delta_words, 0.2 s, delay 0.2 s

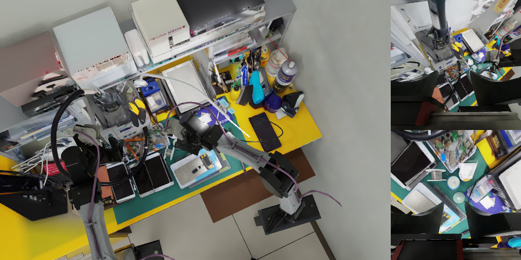R -34 1387 340, -51 85 14, 26 0 97, 57. L -297 1190 302, 22 43 88, 97 -19 -15, 87. Camera 1463, -1 96 27, 100 1 0

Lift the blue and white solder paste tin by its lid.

R left 12 down 2 near 1 ccw 1 tipleft 1 close 1 L right 9 up 13 near 2 tipaway 3 cw 2
